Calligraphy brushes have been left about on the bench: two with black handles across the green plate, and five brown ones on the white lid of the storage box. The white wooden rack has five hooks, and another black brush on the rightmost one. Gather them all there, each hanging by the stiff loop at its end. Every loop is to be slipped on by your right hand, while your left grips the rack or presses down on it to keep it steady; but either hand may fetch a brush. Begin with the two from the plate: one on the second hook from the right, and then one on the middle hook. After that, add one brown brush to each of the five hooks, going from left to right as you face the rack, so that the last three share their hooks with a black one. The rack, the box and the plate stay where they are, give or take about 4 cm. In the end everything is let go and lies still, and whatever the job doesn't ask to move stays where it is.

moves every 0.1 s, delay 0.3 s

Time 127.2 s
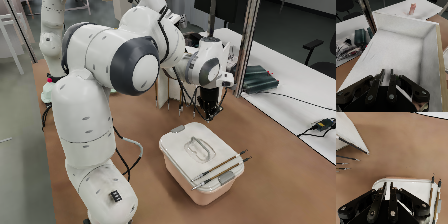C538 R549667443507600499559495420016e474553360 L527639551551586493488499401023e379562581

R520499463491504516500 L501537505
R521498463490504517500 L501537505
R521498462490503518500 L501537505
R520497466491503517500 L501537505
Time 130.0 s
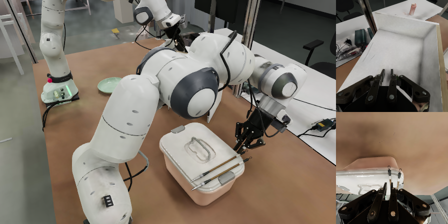C538 R568671403450582471552501414016e507572369 L527639551551586493488499401023e379562581

L501537505
L501537505
L501537505
R499506501 L501537505
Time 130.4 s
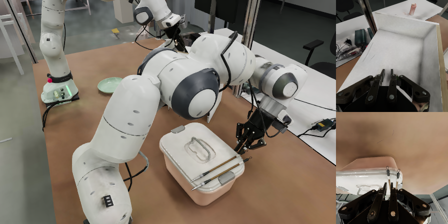C538 R568672403450582470552500415016e508573369 L527639551551586493488499401023e379562581

R499512501500499499500 L501537505
R499517501 L501537505
R499520501 L501537505
R499520502 L501537505
R499519501 L501537505
R499516501 L501537505
R499514501 L501537505
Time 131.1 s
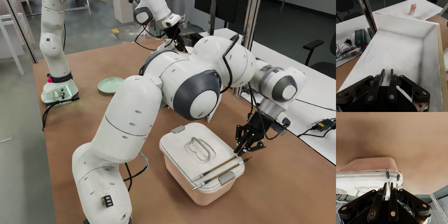C538 R568675402450581469552500415016e509574370 L527639551551586493488499401023e379562581

R498512501 L501537505
R498511501 L501537505
R498511501501499498484 L501537505
R498511501501499498484 L501537505
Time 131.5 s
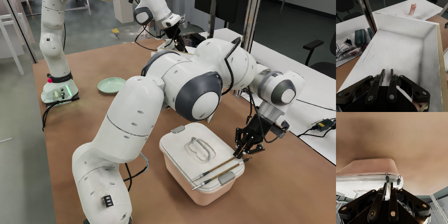C538 R568678402450581469552500415016e509574370 L527639551551586493488499401023e379562581

R498511501501499498487 L501537505
R499511500501500498493 L501537505
R499511500501500498493 L501537505
R499511500501500498493 L501537505
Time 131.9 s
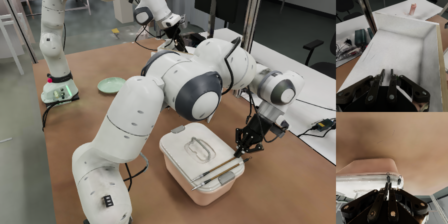C538 R568678403450581469553500415007e509574370 L527639551551586493488499401023e379562581

R499511500 L501537505
R499511500 L501537505
R499511500 L501537505
R499511500 L501537505
R499502500 L501537505
R499494500 L501537505
R497483503502500499493 L501537505
R495472506503501499493 L501537505
R488457518506503501493 L501537505
R480446531509504502493 L501537505
R473443544512505502493 L501537505
